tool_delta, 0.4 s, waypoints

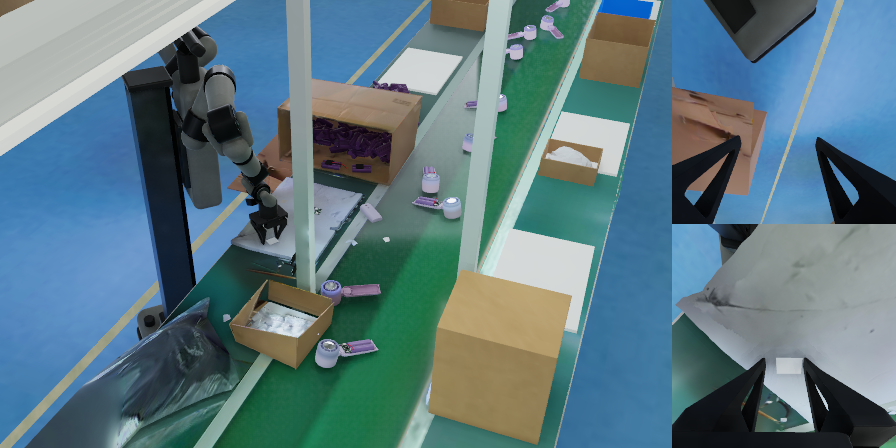R -203 1435 1924, -1 100 -1, 83 1 55, 47. L -525 1442 2543, 0 100 1, -98 0 20, 89. Base. Camera 1449, 0 58 81, 100 0 0

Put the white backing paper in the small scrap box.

R501500504499500500493 L500500500500500500500 B500500500
